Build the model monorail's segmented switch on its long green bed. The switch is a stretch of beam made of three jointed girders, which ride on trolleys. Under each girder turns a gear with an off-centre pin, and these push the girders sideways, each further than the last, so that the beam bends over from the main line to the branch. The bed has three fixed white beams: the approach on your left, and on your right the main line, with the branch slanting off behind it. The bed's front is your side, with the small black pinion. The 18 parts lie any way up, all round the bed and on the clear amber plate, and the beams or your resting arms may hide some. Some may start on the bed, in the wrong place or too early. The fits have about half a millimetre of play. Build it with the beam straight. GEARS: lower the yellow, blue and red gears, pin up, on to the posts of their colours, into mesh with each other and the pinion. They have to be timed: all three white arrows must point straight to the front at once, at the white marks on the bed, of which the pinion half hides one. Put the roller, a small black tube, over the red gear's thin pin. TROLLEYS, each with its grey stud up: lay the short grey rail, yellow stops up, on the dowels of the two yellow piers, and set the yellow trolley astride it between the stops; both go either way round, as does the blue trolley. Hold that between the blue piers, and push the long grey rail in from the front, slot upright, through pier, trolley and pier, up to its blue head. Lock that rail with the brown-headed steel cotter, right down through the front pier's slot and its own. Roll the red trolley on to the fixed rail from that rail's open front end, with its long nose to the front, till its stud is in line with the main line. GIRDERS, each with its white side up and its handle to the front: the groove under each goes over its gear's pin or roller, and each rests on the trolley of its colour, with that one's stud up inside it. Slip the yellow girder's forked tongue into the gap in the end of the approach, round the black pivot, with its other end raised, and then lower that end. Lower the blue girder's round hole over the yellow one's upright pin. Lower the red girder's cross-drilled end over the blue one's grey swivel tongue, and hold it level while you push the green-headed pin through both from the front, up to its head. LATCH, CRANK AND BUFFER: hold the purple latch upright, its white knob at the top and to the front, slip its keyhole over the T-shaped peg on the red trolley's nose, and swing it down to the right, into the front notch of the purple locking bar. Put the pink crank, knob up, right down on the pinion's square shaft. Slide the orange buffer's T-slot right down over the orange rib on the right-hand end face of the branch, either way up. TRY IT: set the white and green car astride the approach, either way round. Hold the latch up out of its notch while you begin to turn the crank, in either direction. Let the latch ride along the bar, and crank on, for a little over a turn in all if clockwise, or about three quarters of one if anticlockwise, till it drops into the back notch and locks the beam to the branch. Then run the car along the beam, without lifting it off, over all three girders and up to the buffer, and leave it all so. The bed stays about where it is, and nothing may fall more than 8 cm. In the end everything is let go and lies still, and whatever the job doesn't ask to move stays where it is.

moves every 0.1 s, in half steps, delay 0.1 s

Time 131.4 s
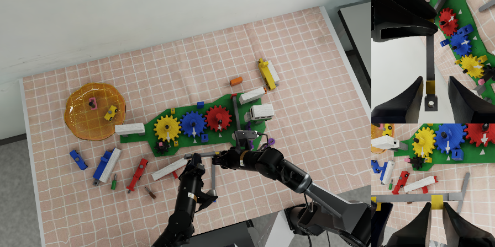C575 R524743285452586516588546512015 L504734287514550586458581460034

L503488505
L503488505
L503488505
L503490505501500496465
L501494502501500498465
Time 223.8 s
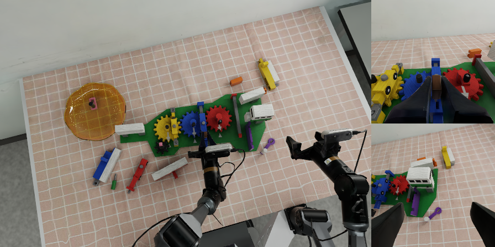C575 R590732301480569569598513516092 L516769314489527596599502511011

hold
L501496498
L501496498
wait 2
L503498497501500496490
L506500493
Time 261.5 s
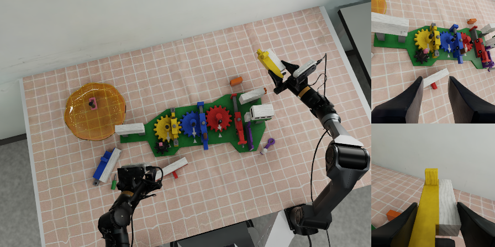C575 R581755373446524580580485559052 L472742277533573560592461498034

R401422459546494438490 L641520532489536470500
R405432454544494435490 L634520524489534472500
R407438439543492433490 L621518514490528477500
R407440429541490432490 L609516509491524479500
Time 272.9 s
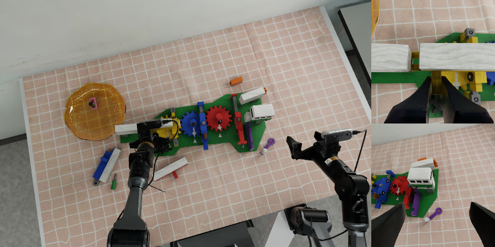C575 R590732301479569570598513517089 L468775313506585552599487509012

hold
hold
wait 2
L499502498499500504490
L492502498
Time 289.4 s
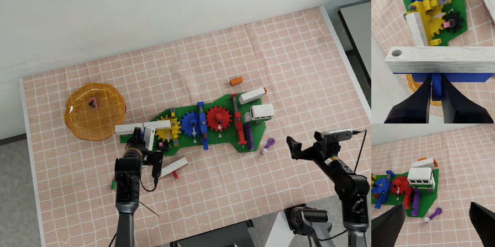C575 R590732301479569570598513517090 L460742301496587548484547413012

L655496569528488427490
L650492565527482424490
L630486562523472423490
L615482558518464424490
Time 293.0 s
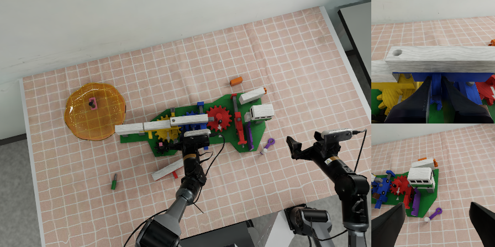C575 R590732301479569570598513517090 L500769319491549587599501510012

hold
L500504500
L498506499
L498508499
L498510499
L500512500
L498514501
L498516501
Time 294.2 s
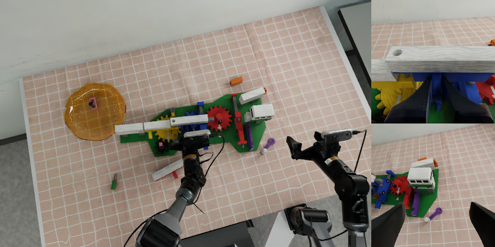C575 R590732301479569570598513517090 L500770319491548587600500510012

L498516499
L498514499
L498514499
L498514499
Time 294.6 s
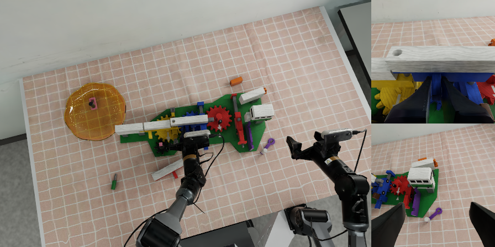C575 R590732301479569570598513517090 L500771319491548587600501510012

L498510499
L500506500
hold
hold
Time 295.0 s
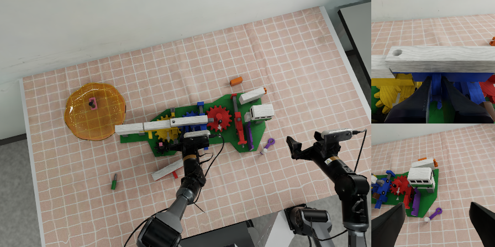C575 R590732301479569570598513517090 L500772319491549587599501510012

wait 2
L499506502
L499512502
L500516500
L500514500
L500510500
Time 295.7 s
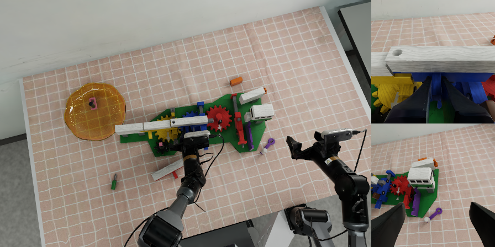C575 R590732301479569570598513517090 L500774319491549587599501510012

L500510500
L500510500
L500510500
L500510500
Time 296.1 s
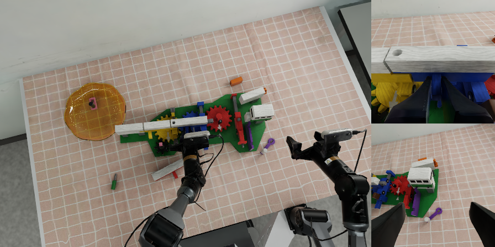C575 R590732301479569570598513517090 L500777319490549587599501510012

L501506498
L501504498
hold
hold
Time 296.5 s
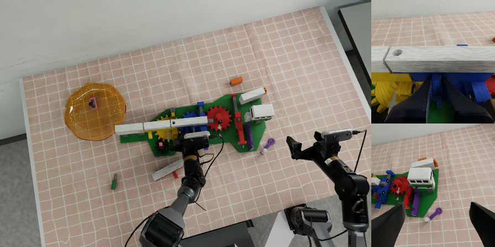C575 R590732301479569570598513517090 L500777319490549587599501510012

L501504498
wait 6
L500502500500500500518
L500502500500500500518
L500502500500500500513
hold
hold
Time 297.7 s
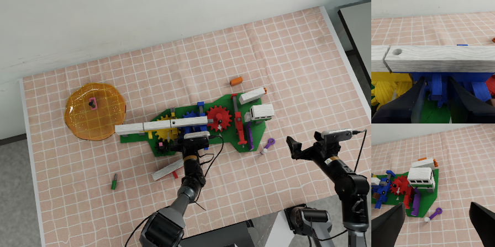C575 R590732301479569570598513517090 L500777319490548587599501510028

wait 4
L502488476
L504474454
L500442446498498501500
L493412450499496504500
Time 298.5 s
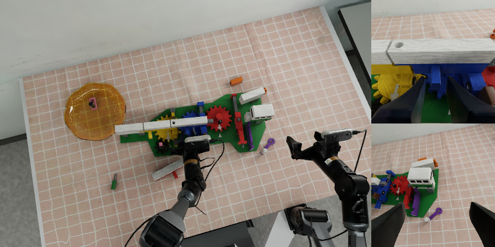C575 R590732301479569570598513517090 L500776315491549587600502509028

L472400465497490497511
L457402476492488490511
L423444494492476469505
L394480511495464449500
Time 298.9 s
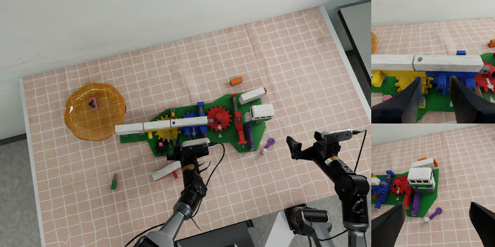C575 R590732301479569570598513517090 L494760309486552585599499517039

L374504514500456438500
L372516507501452434500
L377518496503452435500
L381516488503452436500
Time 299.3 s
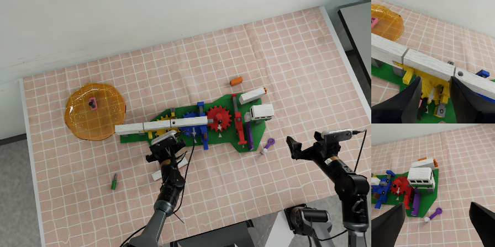C575 R590732301479569570598513517090 L473762310481557580584468544039

L383516479503450436500
L387516474505450437500
L398520462502452438500
L409524455500454438500
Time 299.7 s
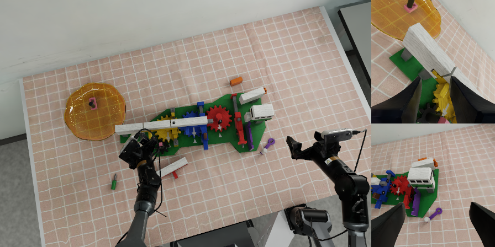C575 R590732301479569570598513517090 L455766307477563575557446562039

L459538443486478436500
L508550434477500432500
L522542433479502432500
L516530434483490431500
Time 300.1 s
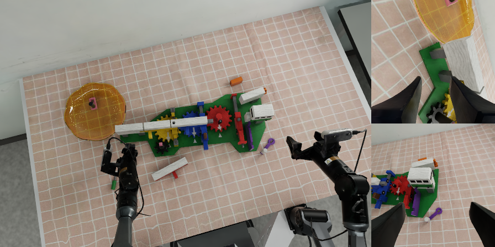C575 R590732301479569570598513517090 L447773298490574566526437574039

L487514441490468439500
L465504445492452444500
L458498449494442445500
L458498449496440445500
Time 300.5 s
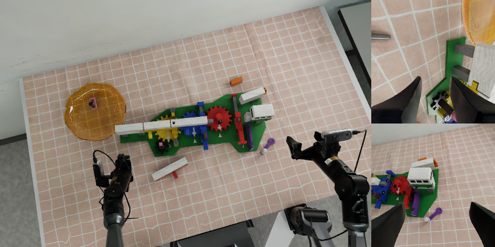C575 R590732301479569570598513517090 L444776288504579561490440579039

L462498448498442448500
L468498450498442446500
L472496451498440446500
L474494451500440446500
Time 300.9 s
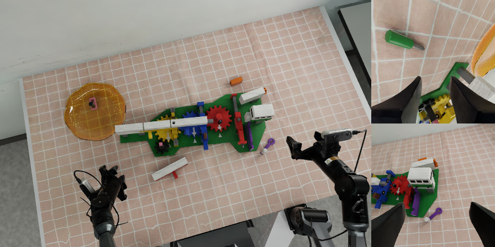C575 R590732301479569570598513517090 L435777278505580559444453568039

L478492451500440446500
L480492451500440446500
L485492455501442449500
L487492455503444449500
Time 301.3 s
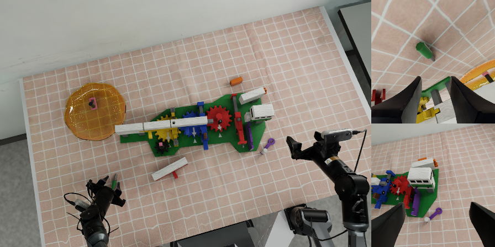C575 R590732301479569570598513517090 L430777270506580560413475542039

L492490461504452455500
L496488468505456458500
L501504482504470470500
L505520491504482478500
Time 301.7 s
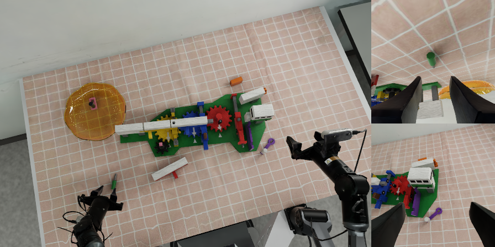C575 R590732301479569570598513517090 L428778264506578562402492520039

L506528500503492488500
L505530503502498492500
L501518502
L499506502
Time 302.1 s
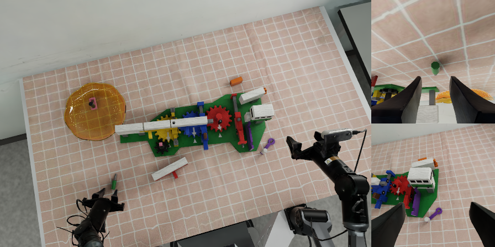C575 R590732301479569570598513517090 L429782263508578562401499515039

hold
hold
hold
hold
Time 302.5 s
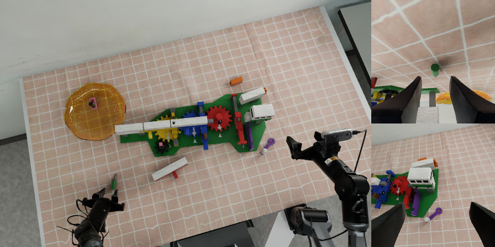C575 R590732301479569570598513517090 L429783263508578562401498515039

hold
hold
L503498503
L503500503
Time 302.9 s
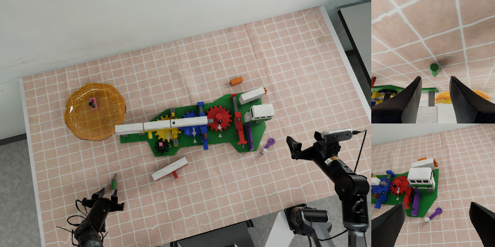C575 R590732301479569570598513517090 L428783263508578562401499514039

hold
hold
hold
hold
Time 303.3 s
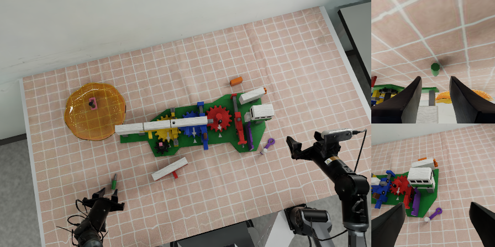C575 R590732301479569570598513517090 L429783264509577563401499515039

L505508512496498501500
L506518522491494502500
L503526528493494502500
L496530530497494503500
L491524527499496504500
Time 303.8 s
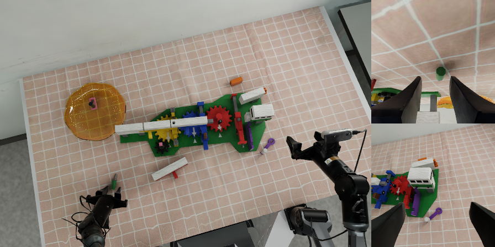C575 R590732301479569570598513517090 L431786266509579560401501513039

L489518524500498506500
L489510518500500506500
L490506514
L491502510
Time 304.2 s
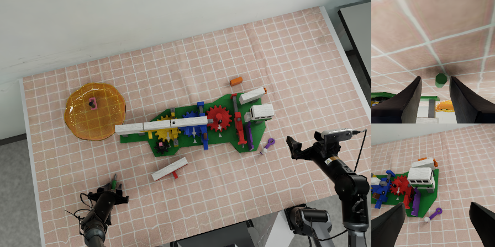C575 R590732301479569570598513517090 L431790269508580560401501512039

L492500508
L492498506
L492498506
L492498506
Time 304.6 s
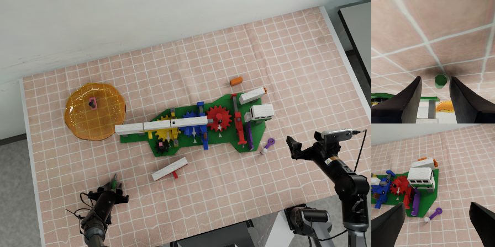C575 R590732301479569570598513517090 L431790269508580560401501512039

L493498504
L495498503499500502461
L498500501500500500461
L500500500500500500476
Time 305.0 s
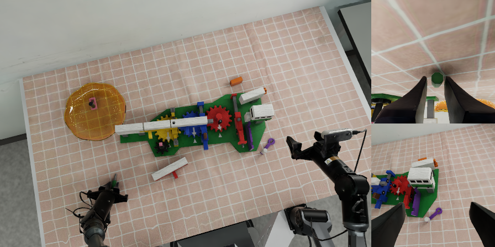C575 R590732301479569570598513517090 L430790270507580560401499512019

L502500499500500500486
L502500499500500500487
L502500499500500500487
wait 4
R478502511499486498462
R455502521497472495462
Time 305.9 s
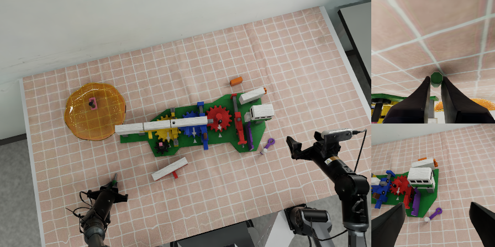C575 R590732301479569570598512517076 L430790270506580560401499512014

R425502532496454493477
R402506542494442492495
R379514542494430490500
R361522537494424490500
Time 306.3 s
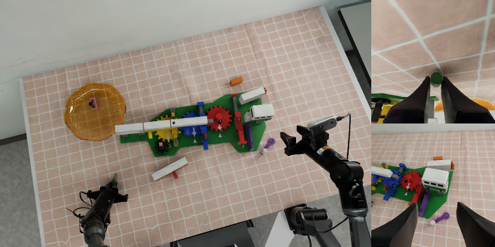C575 R579732306466571561591510540053 L430790270506580560401499512014

R350530528498420491500
R345538520498420493500
R343540507501422496500
R341546498501424496500
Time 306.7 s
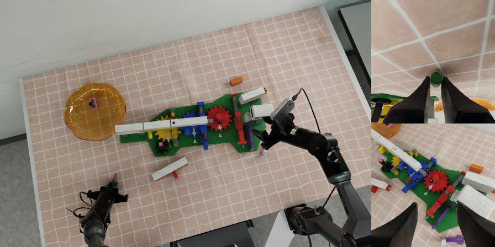C575 R553740312445576536561507579053 L430790270506580560401499512014

R343552482502426499500
R348556473504428501500
R351560462503432503500
R355562453503434505500
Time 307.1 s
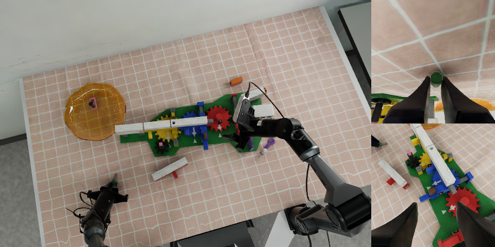C575 R531748310436576515530506595053 L430790270506580560401499512014

R360566442503436505500
R364568434504438507500
R375570425504442507500
R385568421504446509500
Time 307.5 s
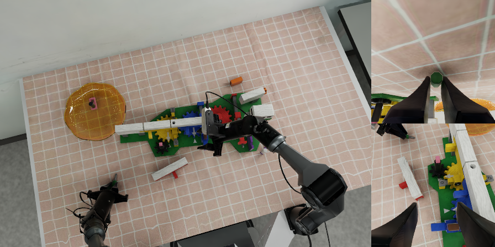C575 R509761302433574494495504600053 L430790270506580560401499512014

R403562422502452509500
R415556425502456509500
R431548432500464508500
R443540441500470506500
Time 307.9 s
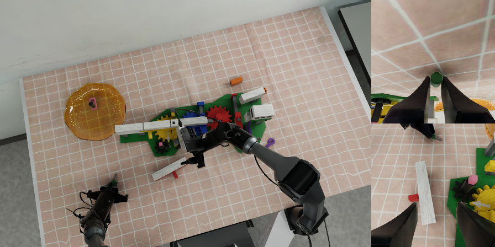C575 R493774289435572476467501594053 L430790270506580560401499512014

R457530451500476506500
R466522458500480506500
R479512470499486504500
R487504480498492501500
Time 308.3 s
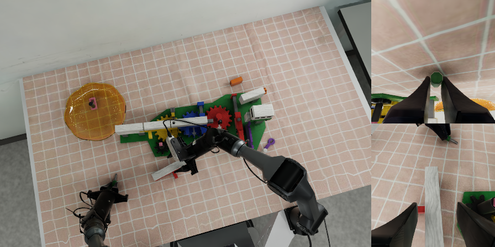C575 R488778284436571471458500591053 L430790270506580560401499512014

R493498486
R495496488
R497498487
R497498487
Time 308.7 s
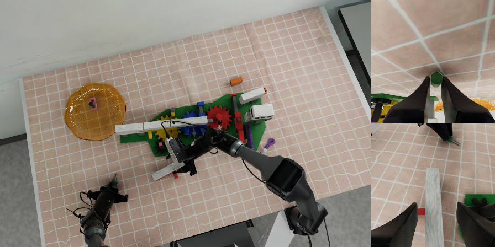C575 R487779284436570470457499590053 L430790270506580560401499512014

R497498489
R498500493
hold
hold
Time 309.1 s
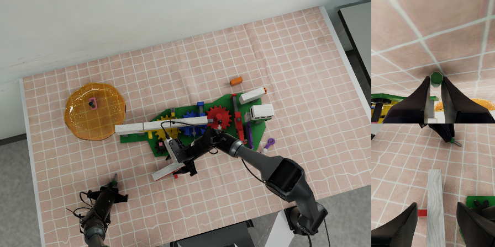C575 R487779283436570469456500590053 L430790270506580560401499512014

hold
hold
hold
hold
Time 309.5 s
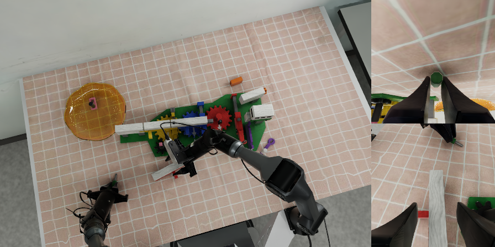C575 R486779282436570468456500590053 L430790270506580560401499512014

hold
R489510493
R479522486
R473528486
R470530488
R474524497
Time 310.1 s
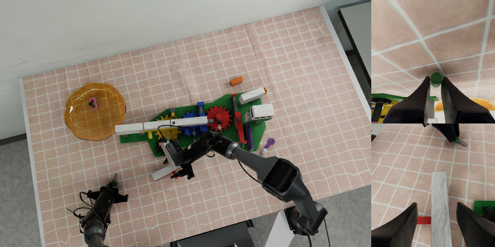C575 R484782279437570466455502589053 L430790270506580560401499512014

R479518501
R486512507505502503500
R490508508505502503500
R492506508
